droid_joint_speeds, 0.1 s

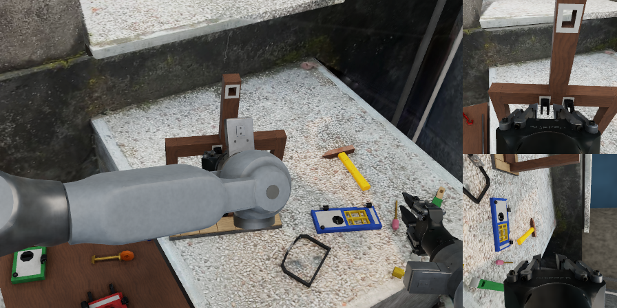R joints -132 1 89 119 -2 -27 -15, 578 -410 185, 94 0 -35, 35 0 94, 25. L joints 139 83 -102 -79 -147 -2 -72, 691 -65 203, 81 9 -57, 12 -99 1, 27. Camera 2 3 869, 71 -10 -69, -7 -100 7

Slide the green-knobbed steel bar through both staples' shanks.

[0.00, 0.00, 0.00, 0.00, 0.00, 0.00, 0.00, 0.74, -0.08, -0.02, -0.04, -0.15, -0.05, -0.05, -0.13, 0.74]
